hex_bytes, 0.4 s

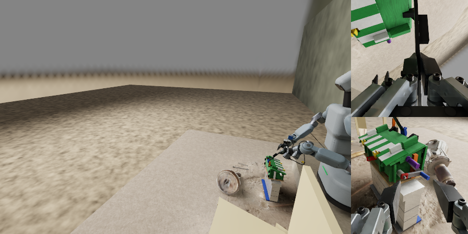R 1132 889 1740, -79 23 -56, -60 -13 79, 43. L 979 790 1504, -19 56 81, -75 -62 25, 5. Camera 1219, 0 28 96, 100 0 0

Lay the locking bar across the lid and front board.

8008008008008008009048346888315C9803A52FFF
